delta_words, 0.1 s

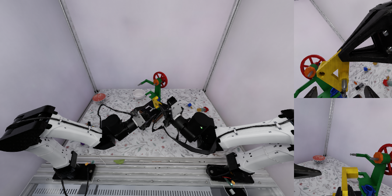R 61 351 370, -60 -16 78, 80 -19 57, 7. L 10 380 364, 79 -20 58, 56 61 -56, 59. Camera 666, -1 64 77, 100 2 0

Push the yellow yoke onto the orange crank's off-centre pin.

R right 0 tipaway 0 close 7 L right 11 down 4 away 11 tipnear 1 tipleft 1 open 1
